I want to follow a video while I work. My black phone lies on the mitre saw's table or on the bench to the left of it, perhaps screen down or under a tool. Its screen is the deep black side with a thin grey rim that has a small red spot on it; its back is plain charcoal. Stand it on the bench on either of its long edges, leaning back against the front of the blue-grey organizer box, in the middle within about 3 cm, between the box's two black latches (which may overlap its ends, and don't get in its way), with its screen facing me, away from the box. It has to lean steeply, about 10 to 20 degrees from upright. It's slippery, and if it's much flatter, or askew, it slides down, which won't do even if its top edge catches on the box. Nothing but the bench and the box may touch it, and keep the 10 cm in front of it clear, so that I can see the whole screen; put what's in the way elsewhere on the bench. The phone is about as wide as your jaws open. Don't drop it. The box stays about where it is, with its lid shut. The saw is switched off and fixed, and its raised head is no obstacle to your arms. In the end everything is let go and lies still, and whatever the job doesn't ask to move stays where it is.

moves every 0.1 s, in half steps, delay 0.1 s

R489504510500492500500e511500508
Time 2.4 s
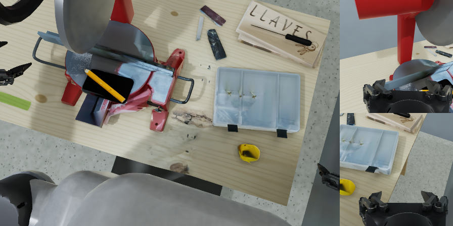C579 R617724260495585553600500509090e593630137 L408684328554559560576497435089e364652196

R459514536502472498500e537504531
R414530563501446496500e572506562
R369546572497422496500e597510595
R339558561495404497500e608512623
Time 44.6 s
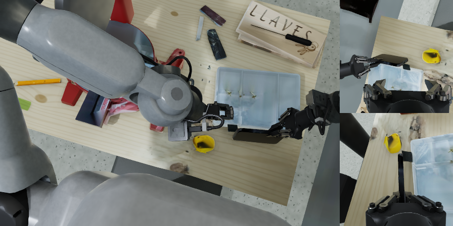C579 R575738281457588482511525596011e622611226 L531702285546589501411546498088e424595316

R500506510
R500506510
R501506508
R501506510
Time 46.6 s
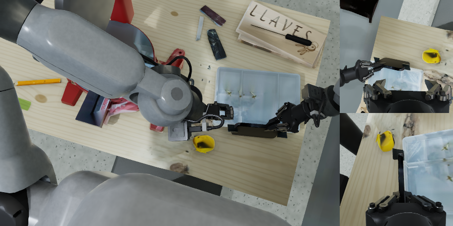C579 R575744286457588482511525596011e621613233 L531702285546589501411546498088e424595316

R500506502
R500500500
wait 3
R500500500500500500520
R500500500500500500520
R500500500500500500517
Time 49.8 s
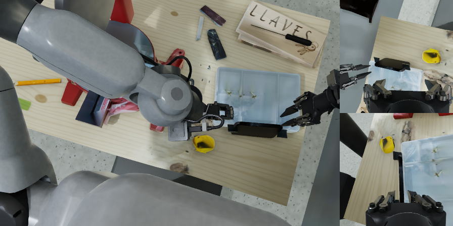C579 R583727290457588482511525596030e621608227 L531702285546589501411546498088e424595316

hold
hold
hold
hold
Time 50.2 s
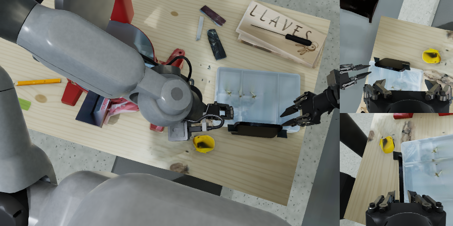C579 R583727290457588482511525596030e621608227 L531702285546589501411546498088e424595316

done
